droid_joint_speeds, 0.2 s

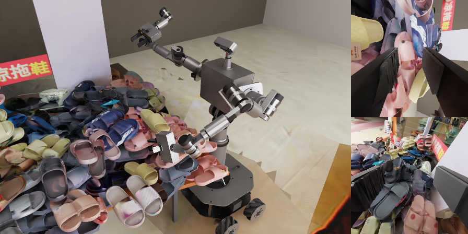R joints 158 0 -45 -113 97 135 30, 286 -523 592, 93 2 -37, 10 -97 22, 72. L joints -43 59 -107 77 -65 51 31, 572 151 306, 20 -89 -41, -1 -42 91, 33. Camera 1066 1092 1197, -46 -68 -56, -83 56 0

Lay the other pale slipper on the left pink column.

[0.00, 0.00, 0.00, 0.00, 0.00, 0.00, 0.00, 0.00, 0.84, 0.03, -0.04, -0.86, 0.19, 0.34, -0.10, 0.56]
